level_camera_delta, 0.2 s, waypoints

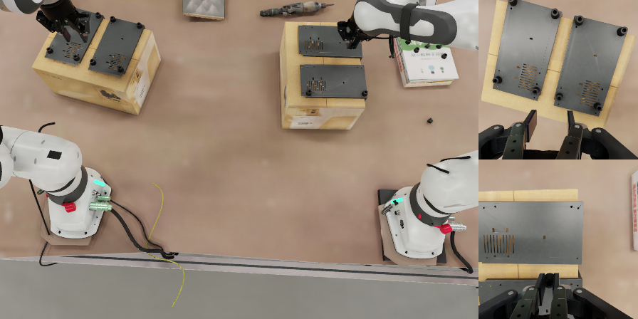R 349 964 703, -2 100 1, 100 2 0, 15. L -452 911 681, 0 100 0, 100 0 -3, 44. Camera 1205, 1 94 33, 100 -1 0

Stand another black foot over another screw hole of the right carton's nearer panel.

R457496482498503498485 L500500500500500500499
